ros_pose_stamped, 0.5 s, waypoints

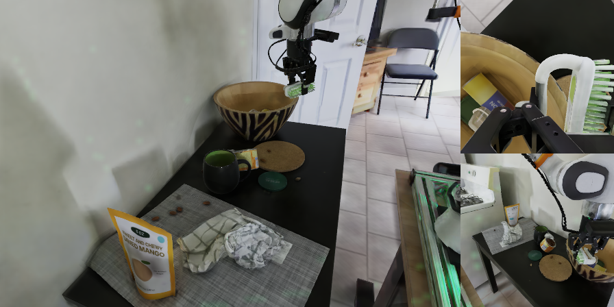R 464 -333 198, -7 -7 -100, -76 65 0, 62. Camera 296 565 531, 36 -75 -55, -91 -41 -4
pose: {position: {x: 0.4637, y: -0.3325, z: 0.1978}, orientation: {x: 0.416, y: -0.908, z: 0.018, w: 0.044}}
gripper: {position: 0.0617}

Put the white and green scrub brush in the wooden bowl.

pose: {position: {x: 0.5678, y: -0.3880, z: 0.1705}, orientation: {x: 0.140, y: -0.987, z: 0.003, w: 0.079}}
gripper: {position: 0.0216}
